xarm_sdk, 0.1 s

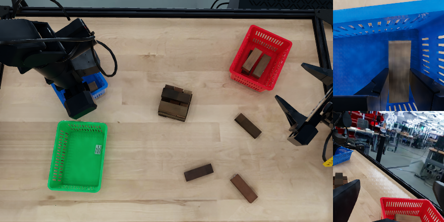R 100 -256 173, 66 75 -4, 74 -64 22, 80. L 141 209 25, 1 -17 -99, -89 -45 7, 22. Camera -118 16 708, 29 -3 -96, -1 -100 3
right.set_servo_cartesian([99.7, -255.7, 173.4, 100.4, -76.8, 128.3])
right.set_gripper_position(850)
left.set_servo_cartesian([141.0, 208.9, 24.5, 176.1, -8.7, -62.7])
left.set_gripper_position(233)

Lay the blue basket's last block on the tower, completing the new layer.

right.set_servo_cartesian([100.0, -255.8, 173.5, 100.4, -76.8, 128.2])
left.set_servo_cartesian([141.0, 208.7, 37.0, 176.1, -8.7, -62.7])
left.set_gripper_position(112)
